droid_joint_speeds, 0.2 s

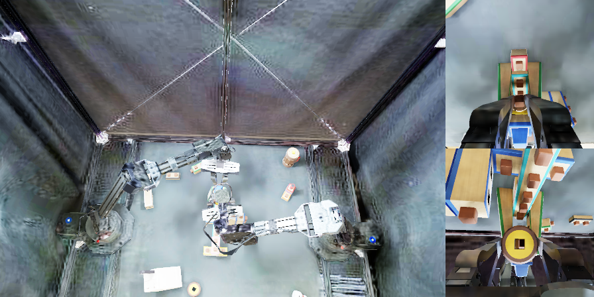R joints 6 25 0 -54 72 111, 102 6 121, 76 12 -64, -14 99 2, 51. L joints 30 37 -32 -17 95 -59, 174 12 119, -34 2 -94, -5 -100 0, 11. Camera -220 6 1246, 44 0 -90, 3 -100 2

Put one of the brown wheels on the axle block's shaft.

[-0.02, 0.07, -0.04, -0.05, 0.01, 0.01, 0.83, -0.02, 0.02, -0.02, -0.04, 0.01, 0.02, 1.00]
